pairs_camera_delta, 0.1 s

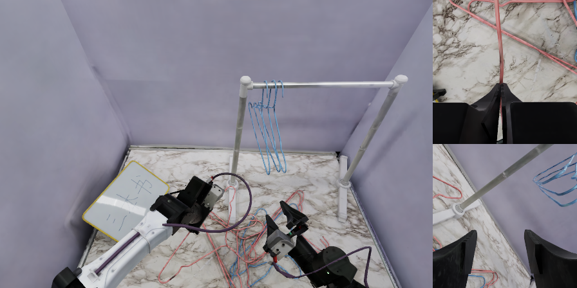R 174 201 656, -55 -65 52, 55 -75 -37, 63. L -68 269 754, 23 32 92, 79 50 -37, 3. Camera 896, 1 -69 -72

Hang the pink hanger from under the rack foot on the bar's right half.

R: position x=-7 y=+21 z=+16 rotation rx=+10.0 ry=+1.0 rz=-13.5 grip=+1 | L: position x=+4 y=-22 z=-15 rotation rx=+3.7 ry=+13.0 rz=+10.4 grip=-3
